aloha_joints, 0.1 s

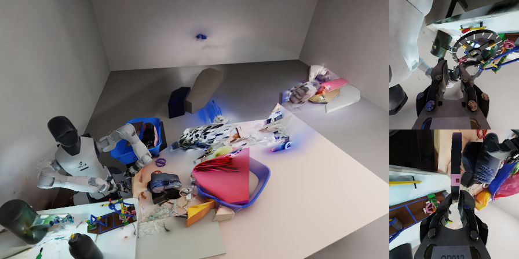R joints -154 96 143 -82 -64 -22 -18, 362 216 213, -4 64 -76, 9 76 64, 13. L joints -51 -52 119 -110 -144 44 -71, 270 278 234, 5 -89 -45, 86 27 -43, 22. Camera 1532 217 1658, -66 42 -62, 53 85 0
[-0.886, -0.914, 2.080, -1.913, -2.512, 0.775, -1.239, 0.17, -2.689, 1.678, 2.495, -1.438, -1.125, -0.392, -0.311, 0.11]

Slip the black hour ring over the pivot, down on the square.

[-0.886, -0.913, 2.080, -1.913, -2.512, 0.775, -1.239, 0.18, -2.632, 1.612, 2.492, -1.655, -1.147, -0.277, -0.114, 0.00]
